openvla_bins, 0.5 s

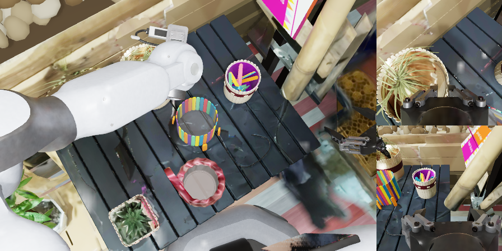R 363 -18 874, -47 -46 76, 82 -54 18, 90. L -46 -131 967, -6 -8 100, 99 15 7, 19. Camera 1036, 0 -28 -96

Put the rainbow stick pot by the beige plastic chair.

128 128 128 128 128 128 255 149 154 93 127 138 137 75
